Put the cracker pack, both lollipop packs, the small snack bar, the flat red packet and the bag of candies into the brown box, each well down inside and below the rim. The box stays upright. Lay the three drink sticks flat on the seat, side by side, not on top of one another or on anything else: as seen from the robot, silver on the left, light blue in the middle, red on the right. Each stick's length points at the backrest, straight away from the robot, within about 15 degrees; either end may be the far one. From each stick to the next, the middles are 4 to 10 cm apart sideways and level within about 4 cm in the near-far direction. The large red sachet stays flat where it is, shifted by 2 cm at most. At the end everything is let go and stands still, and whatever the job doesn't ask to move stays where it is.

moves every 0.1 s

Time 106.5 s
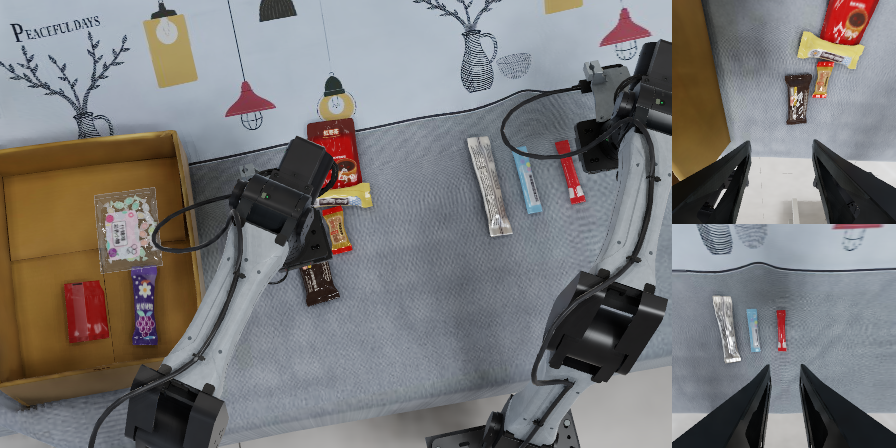C577 R583822351496599516598500521032 L480826315502600498597499526065

L525513510501496501500
L519515510503496500500
L513514510504495500500
L512517509503496500500
L509518504501497501500
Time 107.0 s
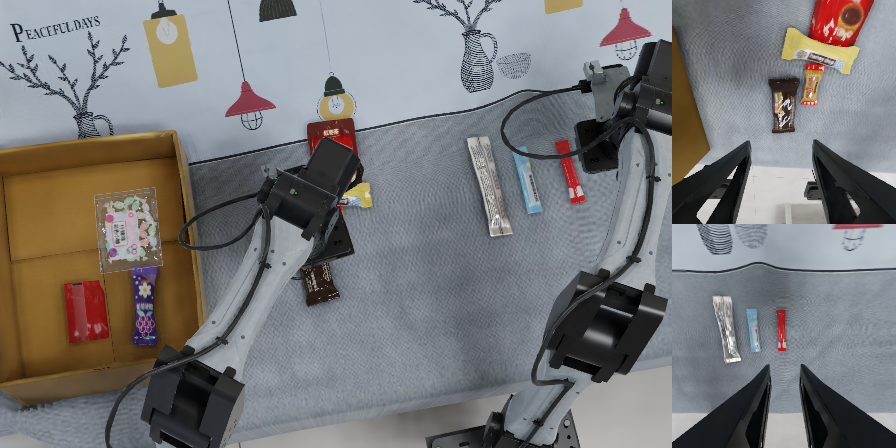C577 R583822351496599516598500521032 L487832317502600498596498529065

L507519501
L504517500
L504515501
L504513501
L504510501
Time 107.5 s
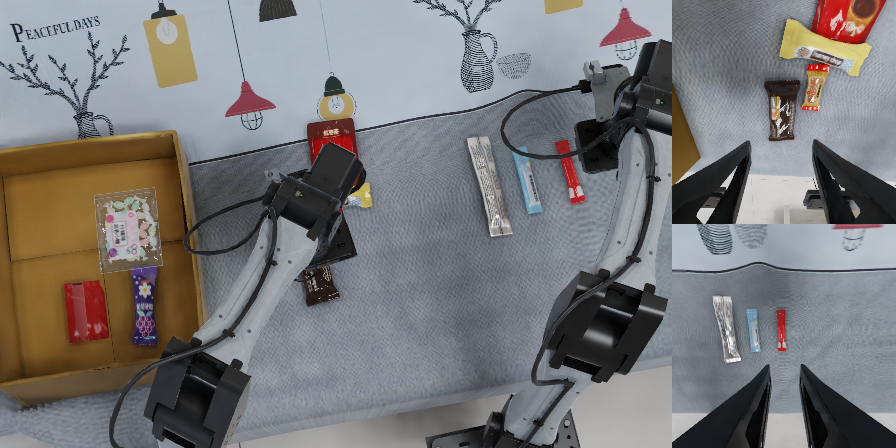C577 R583822351496599516598500521032 L487838318502600499595498530065

L503510500
L503511500
L503512499
L503512499
L502509499
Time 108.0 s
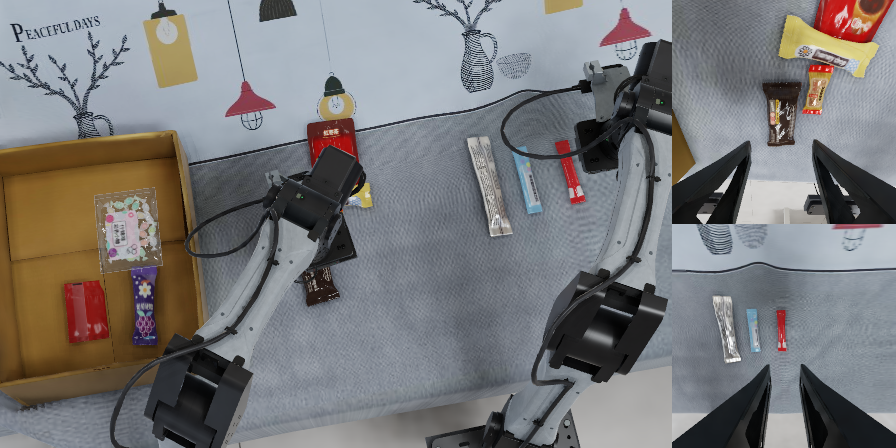C577 R583822351496599516598500521032 L487841318502600499595498530065

L503506499
L503504499
L502504498
L502504498
L502504498
L502504497
L502504497
L502504497
L502503498
L502503498
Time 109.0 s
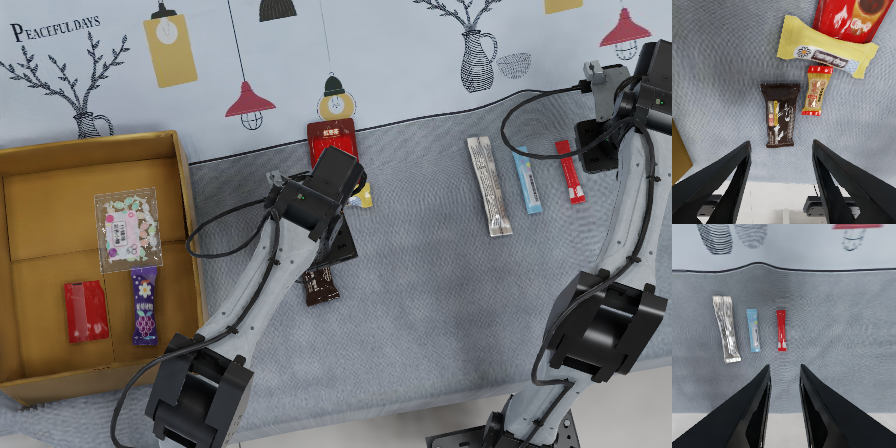C577 R583822351496599516598500521032 L488841318502600499595498530065

L501503498
L501503499
L500502499
L500502499
L500502499
L500502499
L500502499
L500502499
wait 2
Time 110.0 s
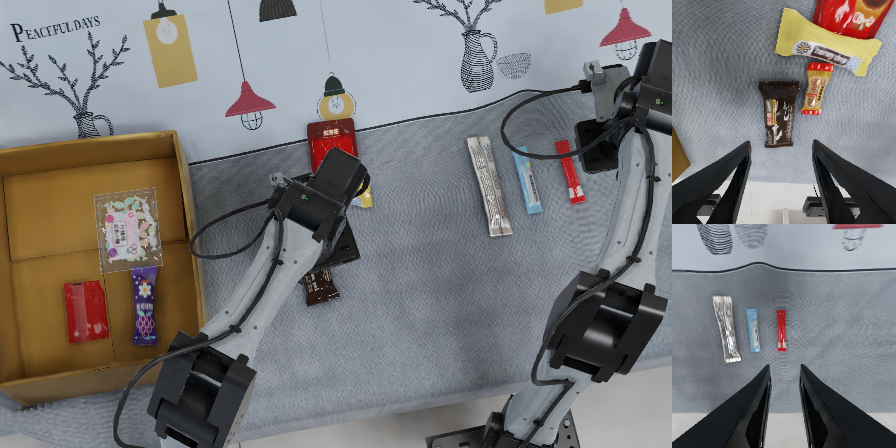C577 R583822351496599516598500521032 L488842317502600499595499530065

hold
hold
hold
hold
hold
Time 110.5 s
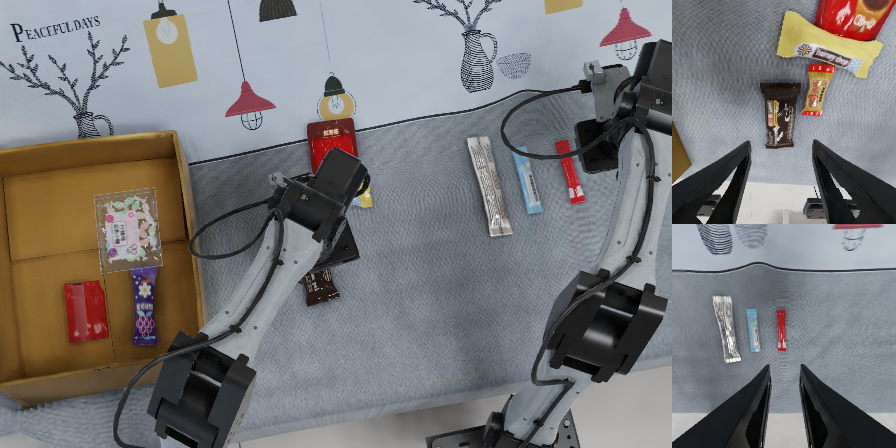C577 R583822351496599516598500521032 L488842318501600499595499530065

L500513499
L499523499
L499526500
L501524503
L503519506503501498500
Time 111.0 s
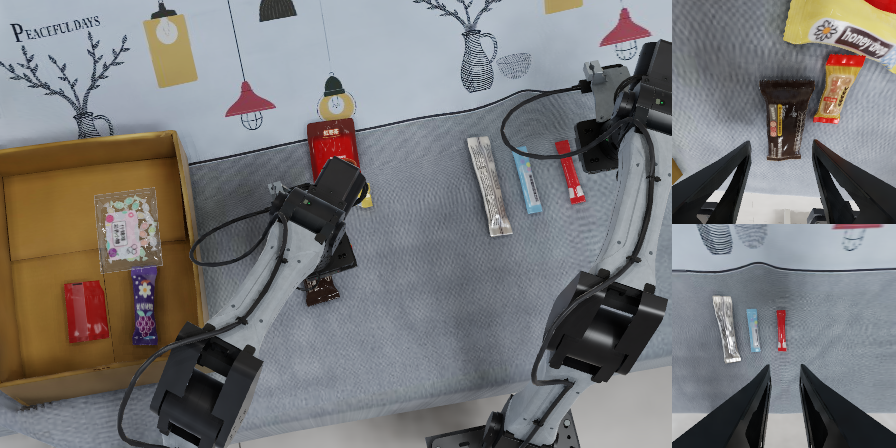C577 R583822351496599516598500521032 L487850316500600496595502530065

L503516506503501498500
L502515506503501498500
L502511505502501498500
L501509505
L501508505
